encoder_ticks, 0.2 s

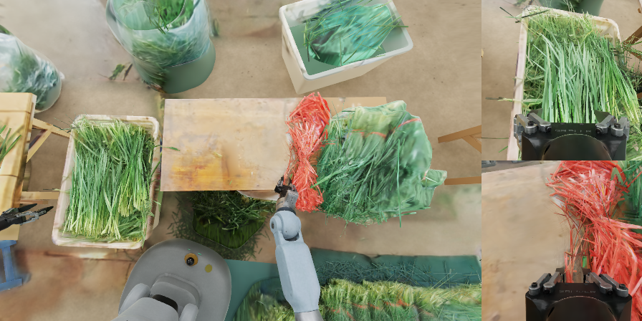R joints 10 41 -62 77 100 -24 27, 691 -304 490, 64 4 -77, 7 -100 1, 26. L joints 12 37 59 -104 -102 25 23, 226 597 594, 46 -11 -88, 24 -94 24, 89. Camera 544 -134 1495, 15 5 -99, 35 -94 0
2164,2511,1342,2920,3188,1776,2352,26,2184,2468,2717,865,885,2336,2307,89

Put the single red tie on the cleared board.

2162,2519,1339,2906,3184,1777,2345,26,2184,2468,2717,865,885,2336,2307,90
